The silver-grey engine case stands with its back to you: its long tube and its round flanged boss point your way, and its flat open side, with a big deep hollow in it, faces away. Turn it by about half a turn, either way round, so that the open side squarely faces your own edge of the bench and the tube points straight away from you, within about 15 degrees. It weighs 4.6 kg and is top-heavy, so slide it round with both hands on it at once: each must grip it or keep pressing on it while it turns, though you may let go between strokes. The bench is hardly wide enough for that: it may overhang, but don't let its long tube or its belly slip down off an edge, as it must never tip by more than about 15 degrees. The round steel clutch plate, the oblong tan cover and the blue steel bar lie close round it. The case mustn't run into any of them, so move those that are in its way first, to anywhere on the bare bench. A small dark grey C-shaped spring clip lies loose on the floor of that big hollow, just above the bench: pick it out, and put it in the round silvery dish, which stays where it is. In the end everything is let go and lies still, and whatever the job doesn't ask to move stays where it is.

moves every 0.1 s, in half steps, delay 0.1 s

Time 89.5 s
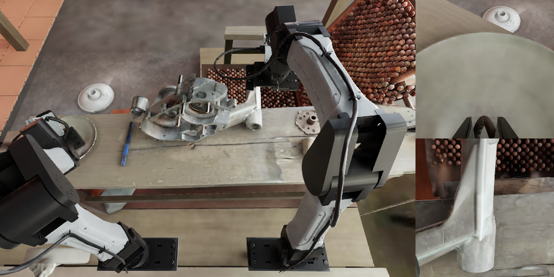C562 R540634364499595533600501501087 L381664339452561563580501560016

hold
hold
L499510498
L499520498
L500526500
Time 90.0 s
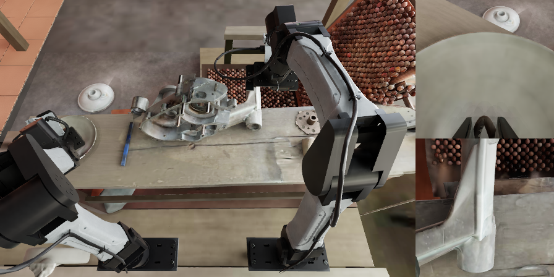C562 R540634364499595533600501501087 L381665339452561563580500560016

L502524499
L503516497
L505508496
L506506495500500500524
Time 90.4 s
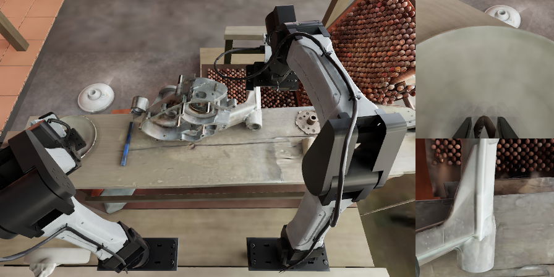C562 R540634364499595533600501501087 L381668340452561563580500560016

L508508494499500498524
L508510491499500498514
L509510492
L508510491
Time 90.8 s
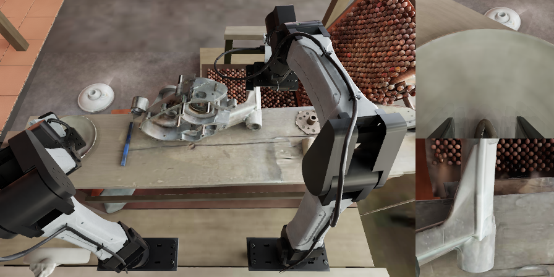C562 R540634364499595533600501501087 L381668340452560563580500560039

L506506495
L502488499
L500472500
L500442500
